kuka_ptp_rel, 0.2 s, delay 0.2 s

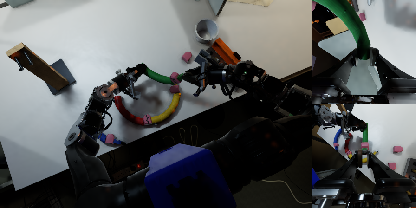R joints -12 60 -13 114 67 10 -31, 245 -172 205, 48 60 -64, 54 -78 -32, 12. L joints -40 -11 74 38 67 27 -28, 365 -48 96, 29 -89 -36, 16 42 -89, 30. Camera 93 12 919, 14 -6 -99, -41 -91 0

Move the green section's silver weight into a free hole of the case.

R: PTP_REL {A1 0.42, A2 0.00, A3 -0.12, A4 -0.20, A5 0.41, A6 0.13, A7 -0.36}
R: GRIP(0.0)
L: PTP_REL {A1 -0.04, A2 0.09, A3 0.23, A4 -0.65, A5 -0.04, A6 0.61, A7 -0.15}
L: GRIP(0.0)
